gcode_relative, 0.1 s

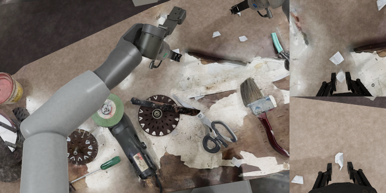R 643 -273 42, 45 13 -88, 27 -96 0, 32. L 526 -18 37, 23 -17 -96, -58 -81 0, 20. Camera 158 -47 850, 29 17 -94, -16 -96 -22

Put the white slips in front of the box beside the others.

T1 G91 G1 X3.0 Y0.4 Z-6.8 A0.0 B0.0 C0.0 S31.8
T2 G91 G1 X0.9 Y-0.3 Z-6.1 A0.0 B0.0 C0.0 S14.8
